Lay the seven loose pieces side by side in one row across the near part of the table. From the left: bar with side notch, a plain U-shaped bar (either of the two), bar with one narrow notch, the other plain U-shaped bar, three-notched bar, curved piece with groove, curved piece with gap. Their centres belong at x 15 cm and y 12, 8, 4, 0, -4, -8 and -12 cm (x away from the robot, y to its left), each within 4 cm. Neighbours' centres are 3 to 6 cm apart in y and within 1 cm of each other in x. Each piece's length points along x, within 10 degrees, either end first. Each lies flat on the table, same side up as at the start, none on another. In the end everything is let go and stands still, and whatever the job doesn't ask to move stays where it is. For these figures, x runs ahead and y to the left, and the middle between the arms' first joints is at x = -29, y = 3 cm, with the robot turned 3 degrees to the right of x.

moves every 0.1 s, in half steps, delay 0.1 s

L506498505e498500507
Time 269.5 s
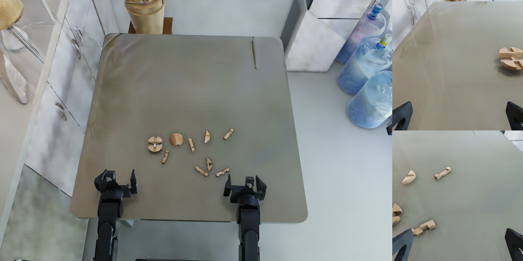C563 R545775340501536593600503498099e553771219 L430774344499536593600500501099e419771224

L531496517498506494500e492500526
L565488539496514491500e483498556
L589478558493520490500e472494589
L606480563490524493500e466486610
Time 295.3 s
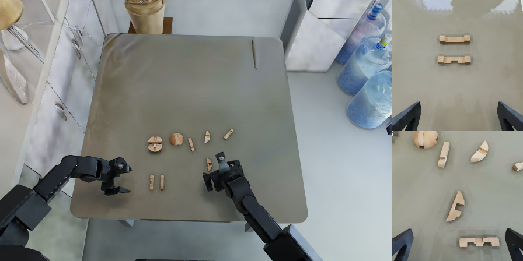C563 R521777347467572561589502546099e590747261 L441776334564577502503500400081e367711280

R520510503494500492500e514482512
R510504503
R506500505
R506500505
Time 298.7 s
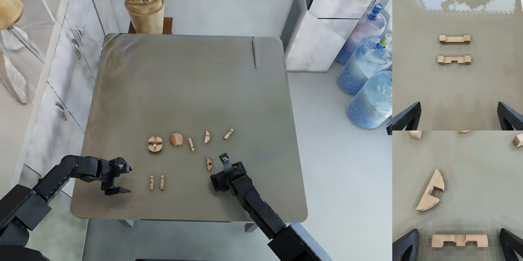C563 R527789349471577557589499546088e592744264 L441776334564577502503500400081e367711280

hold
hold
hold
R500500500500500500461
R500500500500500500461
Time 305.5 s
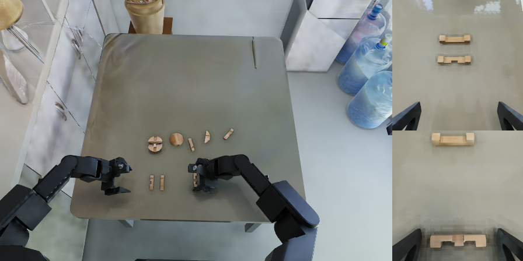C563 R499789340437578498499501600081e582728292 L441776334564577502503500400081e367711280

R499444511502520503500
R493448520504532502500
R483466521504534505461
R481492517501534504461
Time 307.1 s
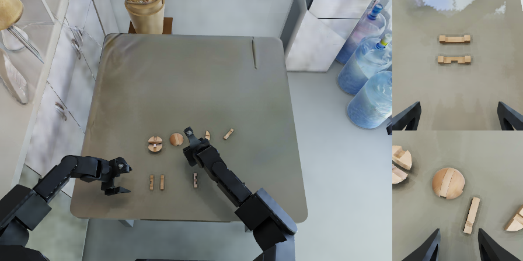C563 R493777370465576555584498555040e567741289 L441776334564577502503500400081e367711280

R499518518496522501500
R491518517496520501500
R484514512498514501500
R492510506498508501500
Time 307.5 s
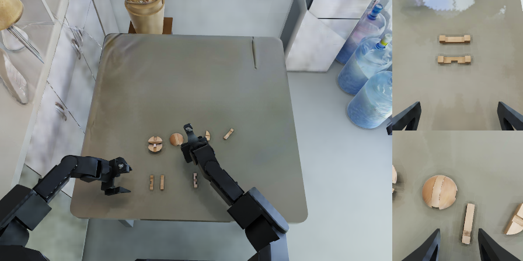C563 R494779374472576559590499544040e562743290 L441776334564577502503500400081e367711280

R498510507498512501500
R499512511498518501500
R489516509497518502500
R485516507497518502500
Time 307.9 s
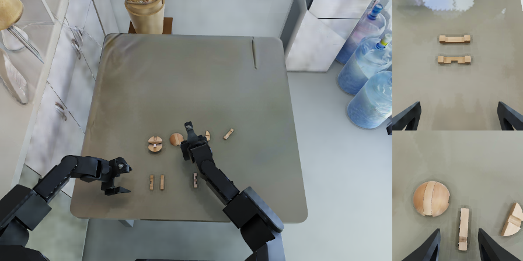C563 R494779376479576562594499533040e558743291 L441776334564577502503500400081e367711280

R492516503496512501500
R494514499
R499510498
R498506497
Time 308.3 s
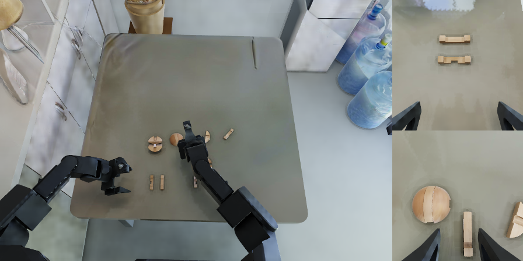C563 R493780377482576562596499529040e555744292 L441776334564577502503500400081e367711280

R498506497
R496504498
R496504498
R496504498
R498504497
R500504497
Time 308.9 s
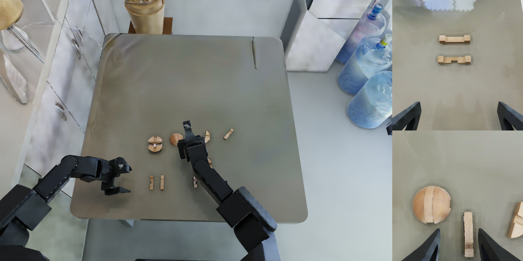C563 R493781377482576562596499528040e554744292 L441776334564577502503500400081e367711280

R500504497
R499504498
hold
hold
hold
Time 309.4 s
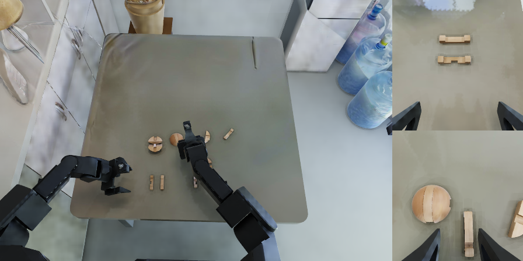C563 R493781377482577562596499528040e554744291 L441776334564577502503500400081e367711280

hold
R504512502
R507522502
R511530501
R507520500
R507514502
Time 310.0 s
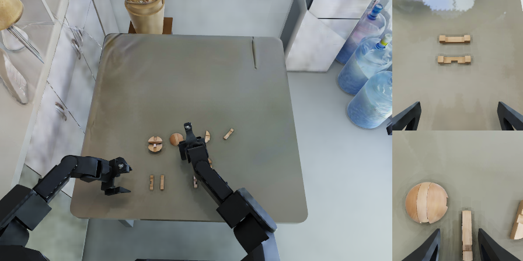C563 R494785377482577562596499528041e554745291 L441776334564577502503500400081e367711280

R505510506
R506514505
R506516505
R504510502
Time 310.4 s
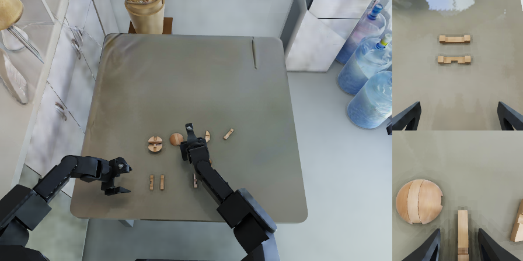C563 R495787378482577562596499528041e554745291 L441776334564577502503500400081e367711280

R504510502
R502508503
R504508502
hold
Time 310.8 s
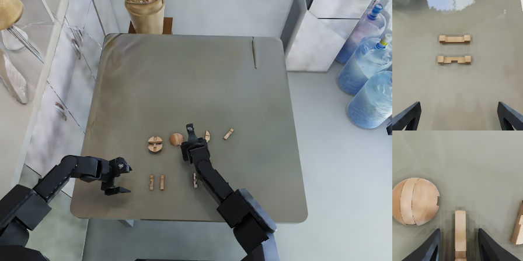C563 R496789379483577562596499528041e554745291 L441776334564577502503500400081e367711280

hold
hold
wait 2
R500498500500500500466
R500500500500500500466
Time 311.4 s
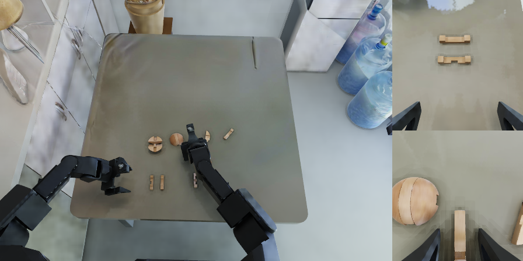C563 R496789379482577562596499528028e554745291 L441776334564577502503500400081e367711280

R500500500502500499479
hold
hold
hold
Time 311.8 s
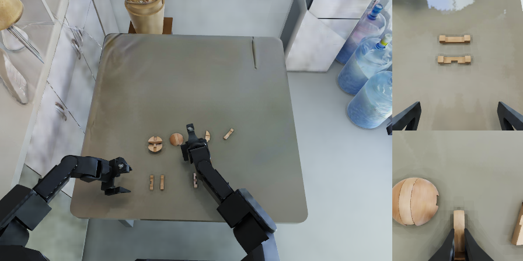C563 R496789379482577562596499528010e554745291 L441776334564577502503500400081e367711280

R502474503500502500500
R506450508500506500500
R492442486503508500500
R477436467508508501500
R467450467508502504500
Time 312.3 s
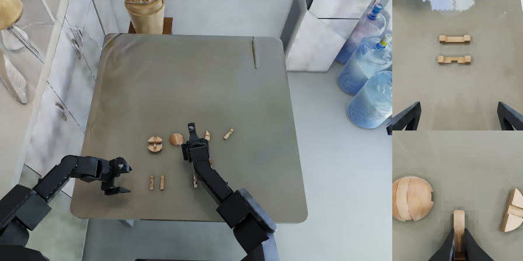C563 R497785377488578561598498521010e554746290 L441776334564577502503500400081e367711280

R464482450504500502500
R467492437503504500500
R452488424502500503500
R457486447504496505500
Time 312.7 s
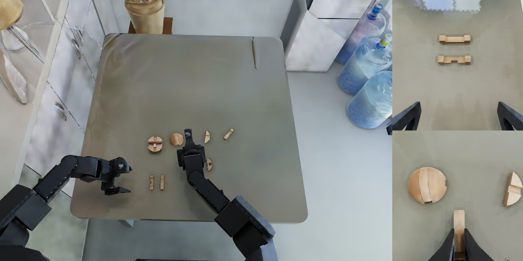C563 R494782367492578562599498516010e553749286 L441776334564577502503500400081e367711280

R462482454504498505500
R470482445504504502500
R456488426502502503500
R456494446
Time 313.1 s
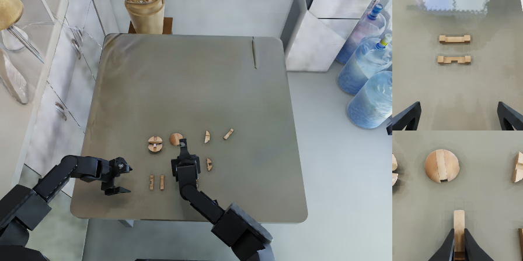C563 R489781357494577563599498512010e551753282 L441776334564577502503500400081e367711280

R462494451502500503500
R472492451504506502500
R463500438502502503500
R466500456
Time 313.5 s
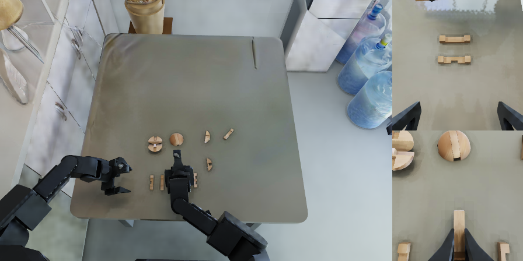C563 R483782345496577564600498508010e547757278 L441776334564577502503500400081e367711280

R478502471502500503500
R487504480502504503500
R484512472500504503500
R482510476
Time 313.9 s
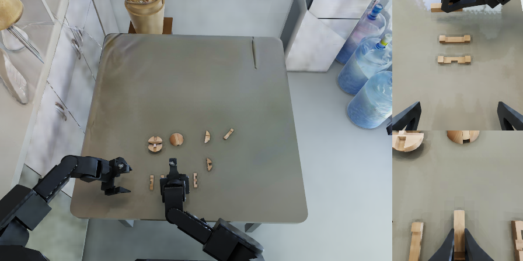C563 R481784341497577564600499506010e545759275 L441776334564577502503500400081e367711280

R489510489500502500500
R496510498
R497514500502504499500
R502518499
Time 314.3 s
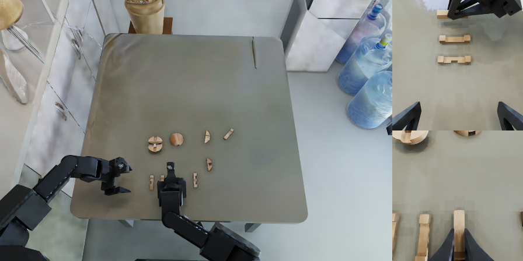C563 R479785339497576565600500505010e542761273 L441776334564577502503500400081e367711280

R499514496e500498503
R502512499e502496506
R501508504
R505504506
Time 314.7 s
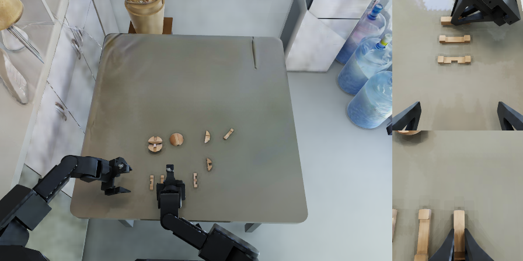C563 R478788338497577564600500504010e541761272 L441776334564577502503500400081e367711280

R505502506
R505498506
R506500505
R505498506
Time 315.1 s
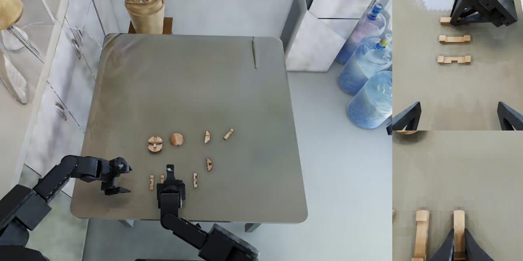C563 R478789338498577564600500503010e541761272 L441776334564577502503500400081e367711280

R505498506
R504498505
R502498503
R502496503
R502496503
R501496504
R501496504
R502498503
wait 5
R500500500500500500526
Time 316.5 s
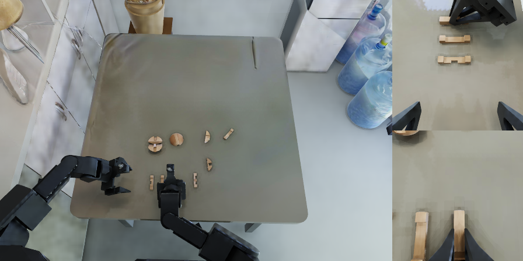C563 R479789339498576564600500503010e542761272 L441776334564577502503500400081e367711280

R500500500500500500526
R500500500500500500518
hold
hold
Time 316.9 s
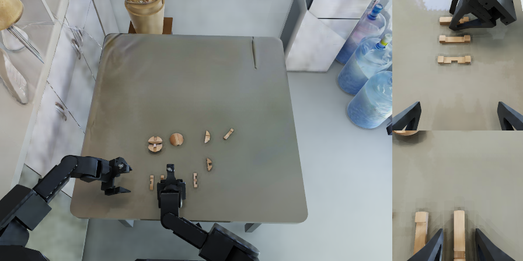C563 R479789339498576564600500503034e542761273 L441776334564577502503500400081e367711280

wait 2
R502474503500502500500
R506450508500504500500
R513440530506506501500
R516444541505506504500
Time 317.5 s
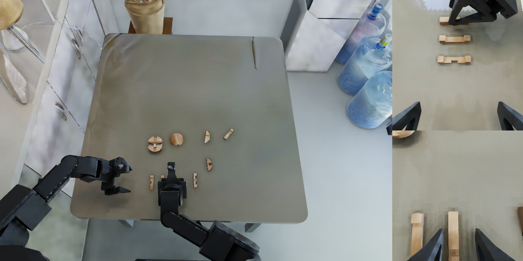C563 R480785340501578563600498501034e542759275 L441776334564577502503500400081e367711280

R531470550502508503515
R542484561504508502515
R550492565501508502509
R551500564500508500500
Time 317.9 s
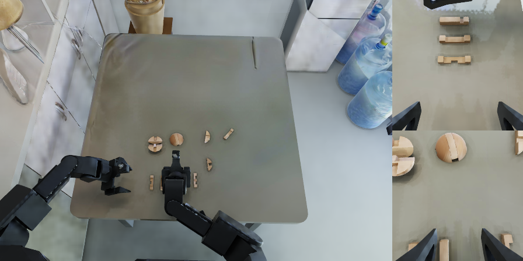C563 R486779350501577564600500499048e545755281 L441776334564577502503500400081e367711280

R554500567502510499500
R550502565499508498500
R550502565499508498500
R553502565500510500500
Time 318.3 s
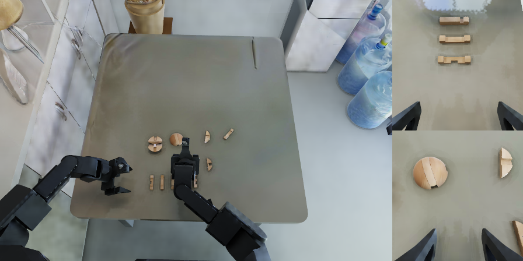C563 R493779361503576565600500496048e547752284 L441776334564577502503500400081e367711280

R553504563497510500500
R552506561497510500500
R547504558500508500500
R542506548499508498500
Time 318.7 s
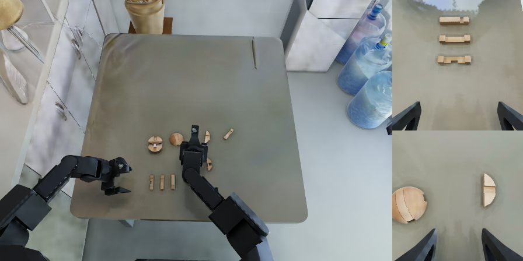C563 R501779374505576565600500492048e549748289 L441776334564577502503500400081e367711280

R535508536499506498500
R523506523
R519506518498504501500
R516508518
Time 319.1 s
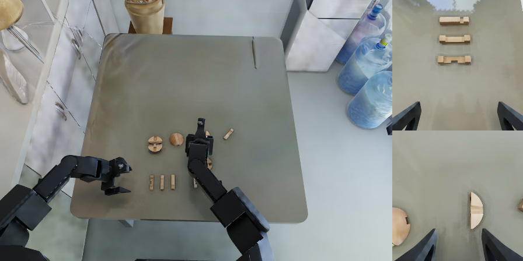C563 R506780380507576565599499490048e549745291 L441776334564577502503500400081e367711280

R517506519498506501500
R514504515
R508504514
R505504514500504500500
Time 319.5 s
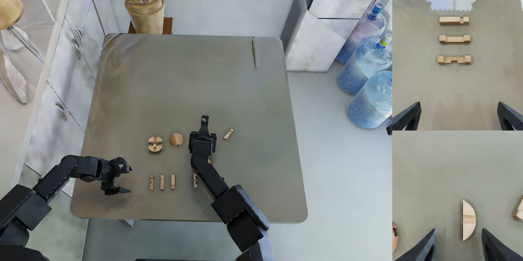C563 R509781383508576564599499488048e549744293 L441776334564577502503500400081e367711280

R505504514
R502504509
R492502503
R488500501
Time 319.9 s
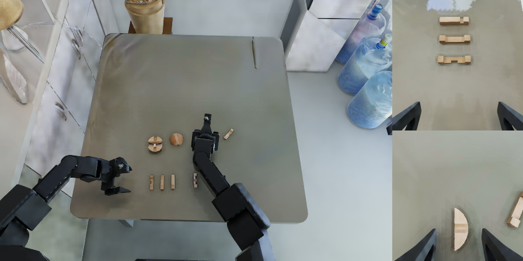C563 R512782386511576564599498486048e549743293 L441776334564577502503500400081e367711280

R488498501
R487498500
R487498500
R487498500
R489498499
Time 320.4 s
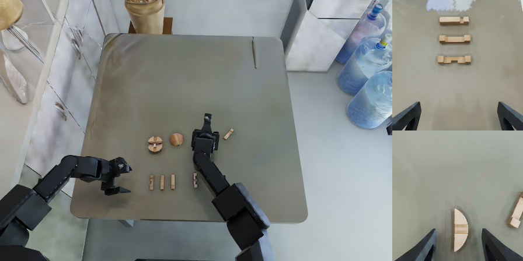C563 R512781386510576564599498486048e549743294 L441776334564577502503500400081e367711280

R494500499
hold
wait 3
R502514503
R506524505
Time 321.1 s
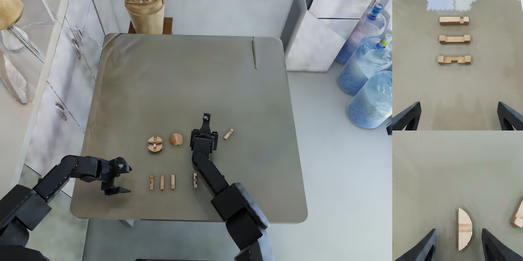C563 R511781386510576564599499486048e548743294 L441776334564577502503500400081e367711280

R511528504
R511526501
R508522501
R506522501
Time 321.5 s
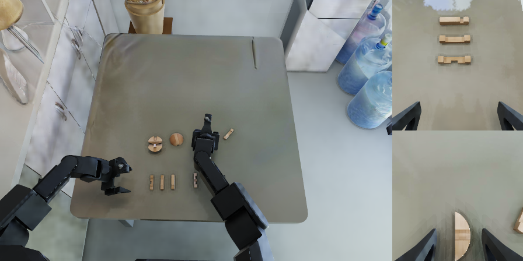C563 R512785387510576565599499486048e548743294 L441776334564577502503500400081e367711280

R504520499
R503516498
R503514498
R503516498
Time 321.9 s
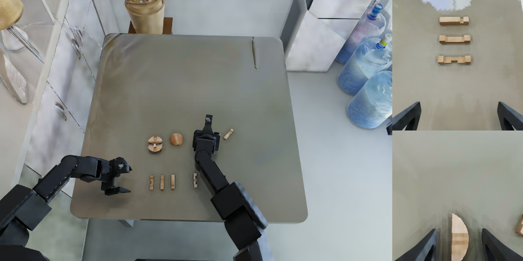C563 R513787388510576564599499486048e547743294 L441776334564577502503500400081e367711280

R503512498
R502510496
R500508497
R499506496
